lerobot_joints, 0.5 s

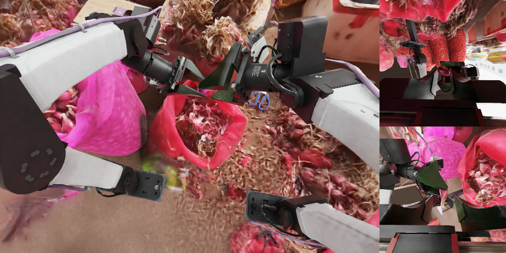R joints 21 83 50 -10 -46 48, 267 20 479, 22 86 -46, 3 -48 -87, 60. L joints -7 96 65 -55 50 -82, 273 44 465, -5 -77 -64, 97 -20 16, 32. Camera 59 4 871, 26 13 -96, 17 -98 -8
{"right_j1.pos": 20.7, "right_j2.pos": 82.7, "right_j3.pos": 50.1, "right_j4.pos": -9.5, "right_j5.pos": -46.2, "right_j6.pos": 47.7, "right_grip.pos": 68, "left_j1.pos": -6.8, "left_j2.pos": 96.0, "left_j3.pos": 64.6, "left_j4.pos": -55.0, "left_j5.pos": 50.3, "left_j6.pos": -82.5, "left_grip.pos": 36}

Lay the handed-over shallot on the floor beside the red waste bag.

{"right_j1.pos": 22.8, "right_j2.pos": 84.7, "right_j3.pos": 50.8, "right_j4.pos": -6.4, "right_j5.pos": -42.4, "right_j6.pos": 50.2, "right_grip.pos": 68, "left_j1.pos": -6.8, "left_j2.pos": 96.0, "left_j3.pos": 64.6, "left_j4.pos": -55.0, "left_j5.pos": 50.3, "left_j6.pos": -82.5, "left_grip.pos": 0}
